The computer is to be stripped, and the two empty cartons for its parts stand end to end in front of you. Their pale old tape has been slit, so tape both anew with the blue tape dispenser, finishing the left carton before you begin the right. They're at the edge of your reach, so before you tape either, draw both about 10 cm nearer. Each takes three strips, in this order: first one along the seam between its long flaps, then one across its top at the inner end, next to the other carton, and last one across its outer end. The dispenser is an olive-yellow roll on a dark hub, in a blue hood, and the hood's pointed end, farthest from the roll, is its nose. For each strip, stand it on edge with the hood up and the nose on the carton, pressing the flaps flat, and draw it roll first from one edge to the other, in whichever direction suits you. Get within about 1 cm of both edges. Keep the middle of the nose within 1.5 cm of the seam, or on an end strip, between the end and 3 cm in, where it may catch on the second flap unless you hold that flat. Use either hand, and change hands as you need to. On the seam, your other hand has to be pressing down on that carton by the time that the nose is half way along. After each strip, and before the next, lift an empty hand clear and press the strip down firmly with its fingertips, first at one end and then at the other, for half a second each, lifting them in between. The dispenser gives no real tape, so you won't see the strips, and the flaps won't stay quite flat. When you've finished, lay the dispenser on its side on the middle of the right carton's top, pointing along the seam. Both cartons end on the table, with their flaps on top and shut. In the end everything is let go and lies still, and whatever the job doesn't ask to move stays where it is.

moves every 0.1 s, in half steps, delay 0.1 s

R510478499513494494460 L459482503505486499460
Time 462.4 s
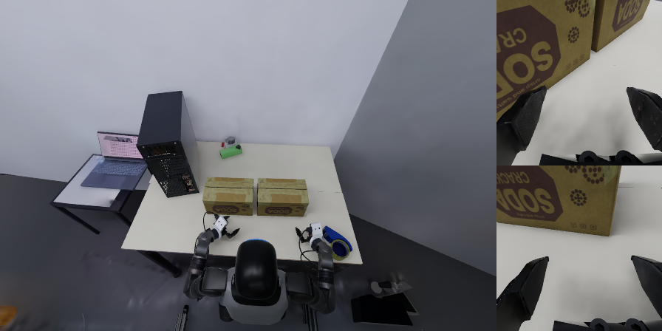C550 R569753353470541586595511528084e571728275 L481753361567536564568504427084e444731285

R519454499523486488460 L418464505513470498460
R529442506531484483460 L387446510518460497460
R532440512531486483480 L381436513523458497479
R531454523527492486492 L380442522520462498491
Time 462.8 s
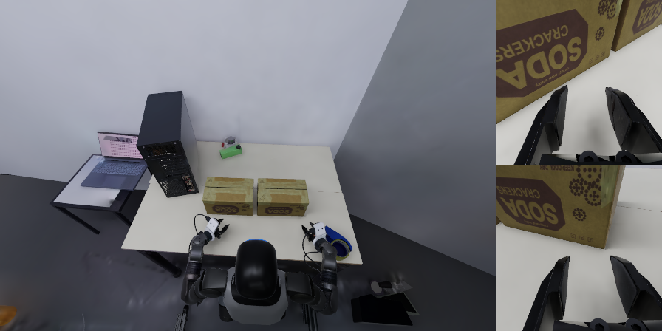C550 R572747354465531588593501537032e572727275 L466748362554531578581507442032e442730281

R532458533521494487500 L381452530516466500500
R531474542516500489500 L380470546512474503500
R533484547511504490500 L381486556507480504500
R529496557505506491500 L382498563506484506500
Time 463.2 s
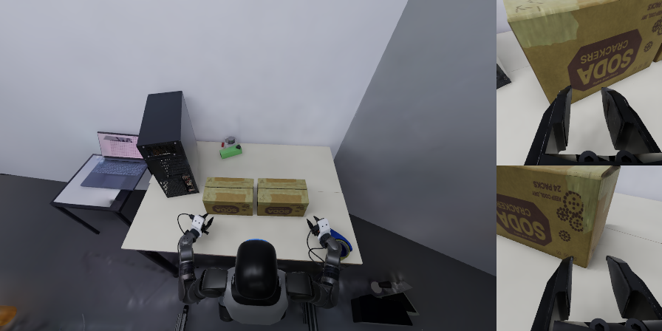C550 R578742363466523591592489537031e574726283 L444741371539524589589513457030e439727287

R527504560502508492500 L382508563502484508500
R519508539501506494500 L419510538500488504500
R511508516 L456512511496494502500
R502502504 L489508496
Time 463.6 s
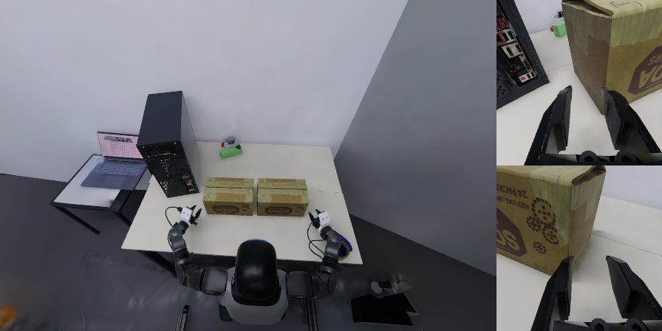C550 R581743369469524592593487535031e573725289 L433743378534525591591514462030e438725295

R498496503 L494496499
R498494503 L495492501
R498492503 L495492501
R498494503 L496494502
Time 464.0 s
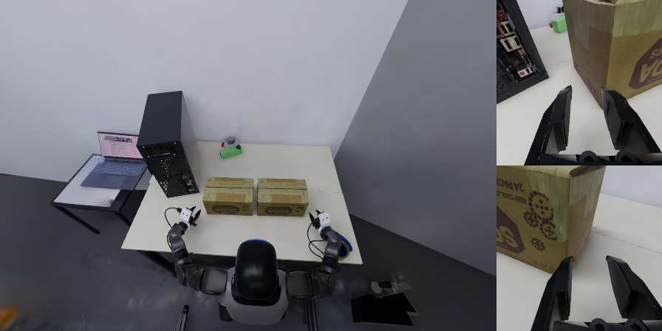C550 R581743369469524592593486535031e573725289 L432743377534525590591515461030e438725295

R499496502 L497496501
hold
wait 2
R500498528 L503498539502496501500
R500498556500504500500 L508498577500494500500
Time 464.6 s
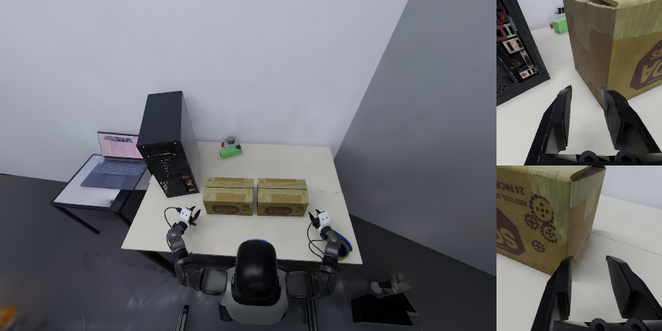C550 R580742370468523592593486535031e573724292 L432742379534524591591515462030e438722300

R502504571497506501500 L511506599497492501500
R506516569493508500500 L512522598493490500500
R506520569493506500500 L525530561492494502500
R503522569494506499500 L538540522489498503500
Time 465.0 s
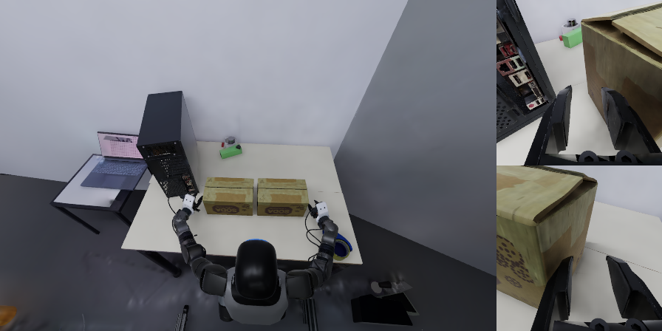C550 R581739387472521594594485531031e570720305 L435741397529523593593516467030e442717314

R487524546494504499500 L532530500492502502500
R469532517491502499500 L525500508
R462520501494498499500 L524494507
R462498505 L532496505
